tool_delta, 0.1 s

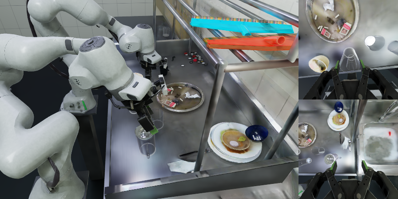R 19 492 505, 48 87 8, 15 0 -99, 87. L 6 647 1015, 9 99 7, -4 7 -100, 71. Camera 850, 0 61 79, 100 -1 0

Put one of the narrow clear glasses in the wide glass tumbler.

R500500500500500500499 L516558487495501502460
